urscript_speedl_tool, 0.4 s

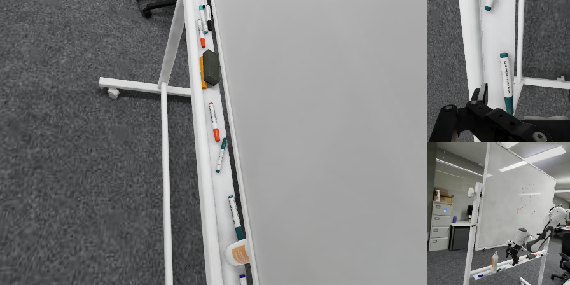R 321 596 213, -27 96 -4, 96 28 8, 94. Camera 708, 27 84 48, 95 -31 0

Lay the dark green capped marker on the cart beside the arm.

speedl(in_tool([-0.008, 0.001, 0.009, 0.01, -0.02, -0.06]), a=5)
rq_move(0)
